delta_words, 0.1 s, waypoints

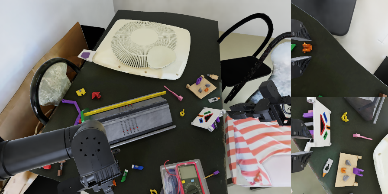R 395 652 380, -45 79 42, 67 0 74, 29. L -141 701 95, -1 100 -1, -39 1 92, 36. Camera 750, 0 82 58, 100 0 0

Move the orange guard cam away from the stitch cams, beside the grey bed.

R near 1 tipaway 0 open 1 L down 13 near 2 tipnear 1 open 1
